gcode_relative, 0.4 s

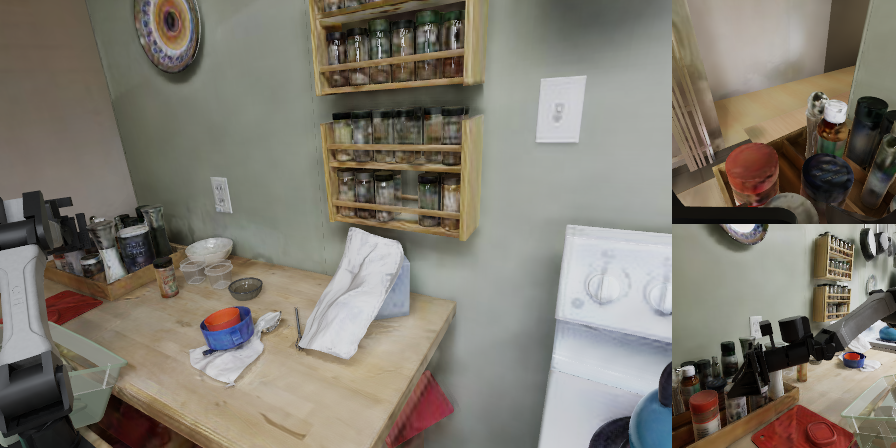R 323 609 117, 51 84 -20, 85 -52 -2, 68. Camera -116 -633 494, 78 54 -33, 54 -83 -8

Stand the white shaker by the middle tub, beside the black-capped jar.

G91 G1 X0.0 Y-0.5 Z-0.1 A-0.2 B0.0 C-0.1 S67.9
